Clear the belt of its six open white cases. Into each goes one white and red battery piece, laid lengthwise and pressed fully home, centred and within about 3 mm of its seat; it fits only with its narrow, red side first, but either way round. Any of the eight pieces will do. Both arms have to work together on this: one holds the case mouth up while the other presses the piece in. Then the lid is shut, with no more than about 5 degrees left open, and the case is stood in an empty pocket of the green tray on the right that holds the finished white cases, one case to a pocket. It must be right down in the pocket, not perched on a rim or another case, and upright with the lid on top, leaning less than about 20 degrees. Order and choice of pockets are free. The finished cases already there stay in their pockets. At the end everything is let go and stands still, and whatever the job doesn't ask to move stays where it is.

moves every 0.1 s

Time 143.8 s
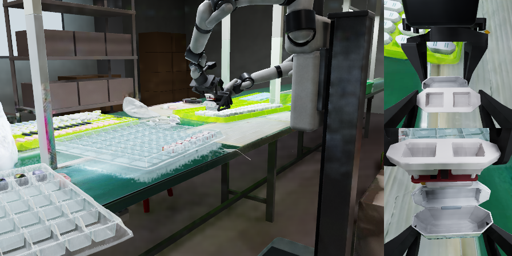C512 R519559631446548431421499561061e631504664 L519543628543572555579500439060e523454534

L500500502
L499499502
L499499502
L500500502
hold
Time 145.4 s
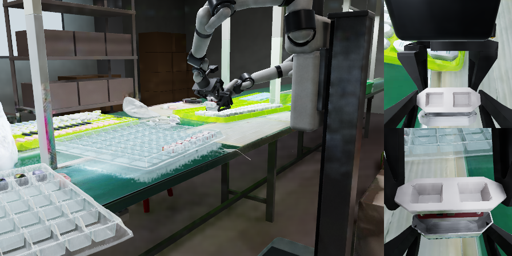C512 R520559631446548431421499561061e631504664 L521547632542571556579501439060e522458538

L501507500
L500506500
L500506501
L500507501
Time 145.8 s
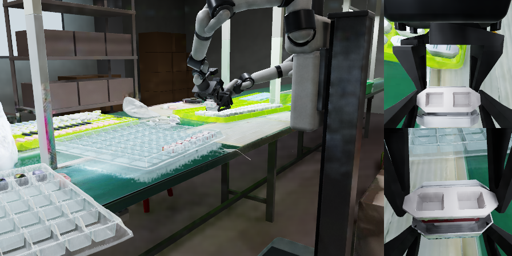C512 R520559631446548431421499561061e631504664 L521549632542572556580500440060e522459538

L501507501
L501507501
L501506501
L501503501
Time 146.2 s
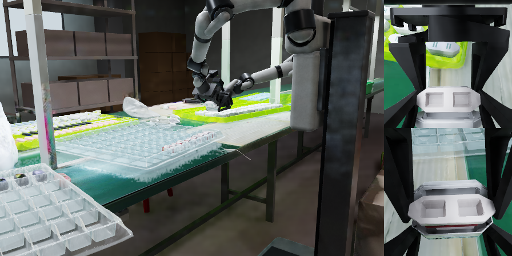C512 R520560631446548431421500561061e631504664 L521552633542572556580501439060e521461539

hold
hold
hold
hold
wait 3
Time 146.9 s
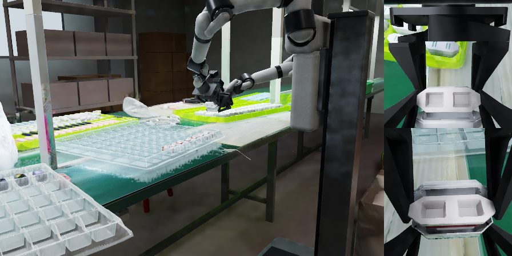C512 R520560631447549431421500561061e631504664 L522552633542571556580500439060e521461539

L500501500500500500517
L500501500500500500517
L500500500500500500516
hold
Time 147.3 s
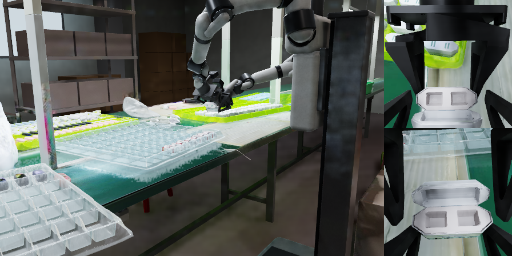C512 R520560631447549431421500561061e631504664 L522553632542571556580500439075e521461539

hold
hold
hold
L500496500500500500515
L500494500500500500515
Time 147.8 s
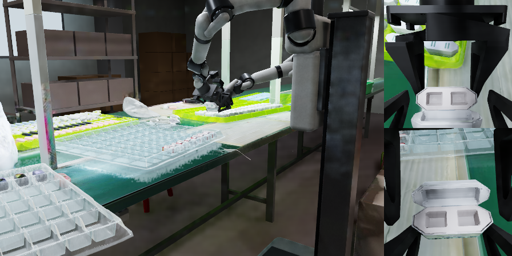C512 R520560631447549431421500561061e631504664 L522553632542571556580500439081e521461539

L500491501500500501509
L501491501
L501491501
L499493499
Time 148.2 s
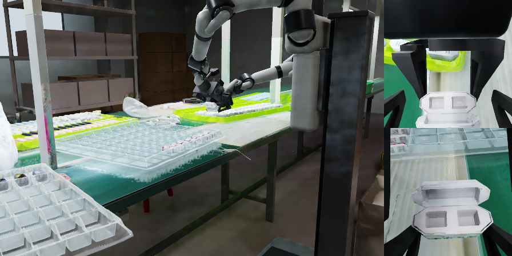C512 R520560631447549431421500561061e631504664 L522550634542572556579501439089e521459539

L499496499
L499498499
hold
hold
L505500493493503506500
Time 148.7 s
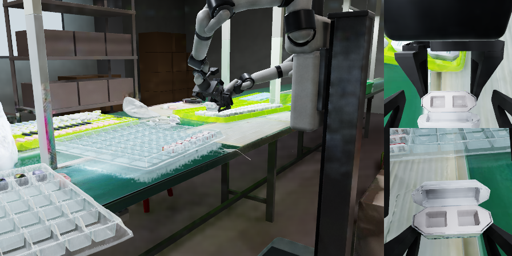C512 R520560631446549431421500561061e631504664 L522549633542572556579501439089e522459539

L511501488486506512500
L514501487483508516500
L517500490484509516500
L515502490485509516500
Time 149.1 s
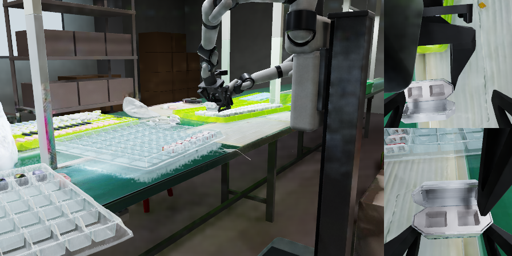C512 R520560631446549431421500561061e631504664 L527550627529590533574501432089e526449544

L512504490485508515500
L508508494491505509500
L505512498496504504500
L501514498
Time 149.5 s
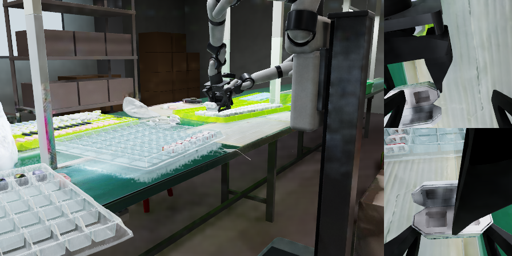C512 R520560631446549431421500561061e631504664 L530552626521595521569501427089e528446550

L500514497
L501509499
L500505499
L499494498
L499483497
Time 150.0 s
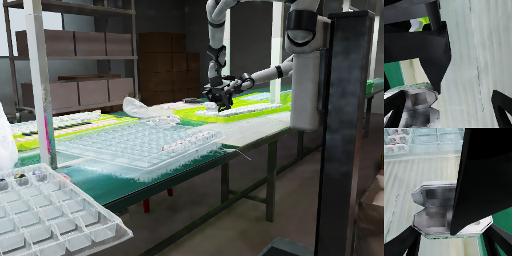C512 R520560631446549431421500561061e631504664 L530553625521596520568500427089e528447550

L494481491
L488484486
L483493479
L482499475
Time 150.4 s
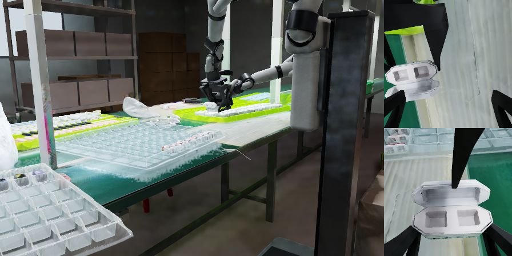C512 R520560631446549431421500561061e631504664 L525548620520596520569501427089e530443545

L487507480
L493511489e494508491
L500513499e493511499
L505514503
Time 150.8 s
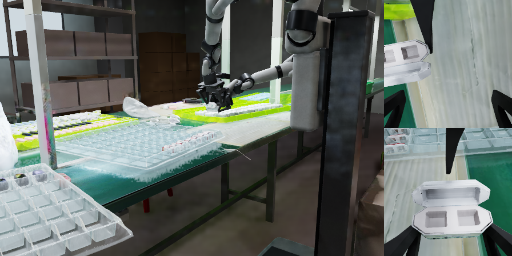C512 R520560631446549431421500561061e631504664 L523552615521596519568500427089e528444541

L505504507
L507496510
L508492513
L508494512
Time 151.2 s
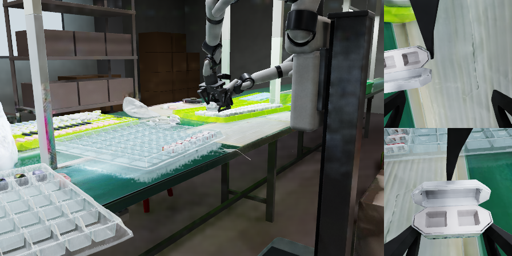C512 R520560631446549431421500561061e631504664 L524552617520596519569500428089e528445543

L510495514
L512496516
L512499515
L511501514
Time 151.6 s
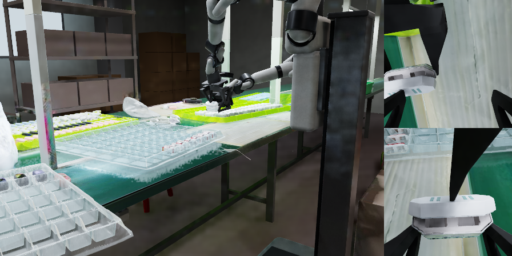C512 R520560632446549431421500561061e631504664 L527550622520596519569500427089e528445546

L508504511
L507507508
L505509505
L503510503
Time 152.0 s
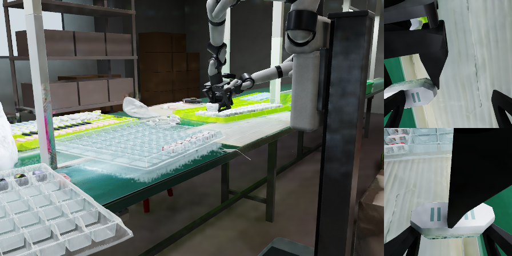C512 R520560631446549431421500561061e631504664 L530552625520596520568500427089e528446549

L501507502
L500505501
R499498499 L496490496
R499498499 L493477491
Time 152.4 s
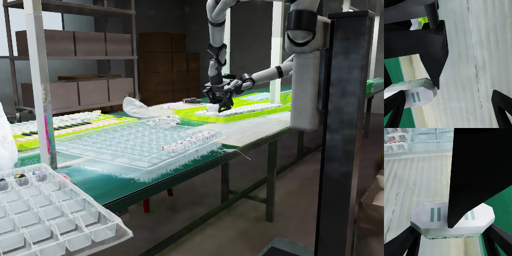C512 R520561632446549431421500562061e631504664 L530552625521596519568500427089e528447549

L483470480
L475471471
R507506485500503500490 L463483471
R513511470499505500490 L455492475
